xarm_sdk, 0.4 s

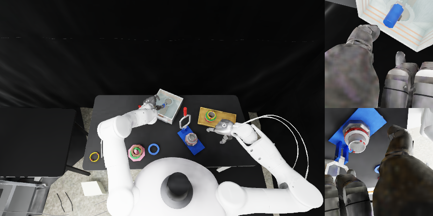R 345 -272 238, 0 0 -100, -74 -67 0, 84, tips -53 -54 197, -49 -151 196, -18 -80 94, 2 -80 88, 23 -81 82. L 605 73 172, 26 -46 -85, 87 50 -1, 45, tips -44 74 196, -42 127 197, -17 77 97, 3 78 91, 24 78 85. Camera 8 50 1295, 45 1 -90, 0 -100 -1
right.set_servo_cartesian([345.4, -271.6, 237.6, -179.8, -0.2, -48.1])
right.set_gripper_position(758)
right.move_thumb(-52.6, -54.0, 196.8)
right.move_index(-49.1, -151.0, 196.2)
right.move_middle(-18.3, -79.7, 94.0)
right.move_ring(1.8, -80.4, 87.7)
right.move_little(23.1, -80.9, 81.7)
left.set_servo_cartesian([604.6, 72.7, 171.8, -179.5, 32.0, 120.0])
left.set_gripper_position(403)
left.move_thumb(-43.9, 73.8, 196.3)
left.move_index(-42.5, 127.3, 197.2)
left.move_middle(-17.2, 77.3, 97.4)
left.move_ring(2.6, 77.6, 91.5)
left.move_little(24.0, 78.4, 84.9)

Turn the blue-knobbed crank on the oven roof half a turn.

right.set_servo_cartesian([345.3, -271.6, 237.5, -179.8, -0.2, -48.2])
right.set_gripper_position(779)
right.move_thumb(-52.4, -54.6, 196.9)
right.move_index(-48.9, -150.7, 196.2)
left.set_servo_cartesian([606.3, 47.2, 177.4, -179.9, 32.9, 116.8])
left.set_gripper_position(434)
left.move_thumb(-43.8, 74.0, 196.2)
left.move_index(-42.3, 127.0, 197.1)
